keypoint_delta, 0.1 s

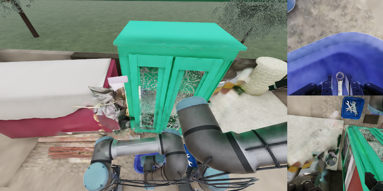R 592 331 351, 1 87 49, -100 2 -1, 88. L 133 1301 238, 0 100 0, -49 0 -87, 30. Camera 1327, 0 73 68, 100 0 0

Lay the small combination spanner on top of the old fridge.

R500500500505500500496500500 L501508500502501504497501496
